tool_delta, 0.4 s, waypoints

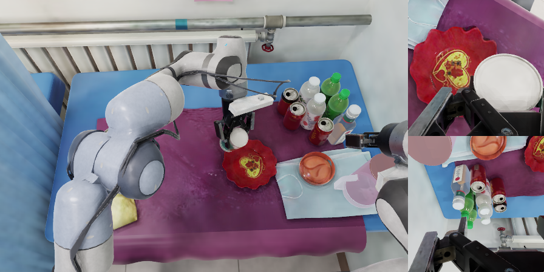R 390 739 365, -2 87 49, -100 0 -4, 88. L 88 993 475, 8 81 -58, -86 -24 -45, 64. Camera 1142, -2 89 45, 100 2 0

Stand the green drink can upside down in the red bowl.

R500500500 L559438534511539526499
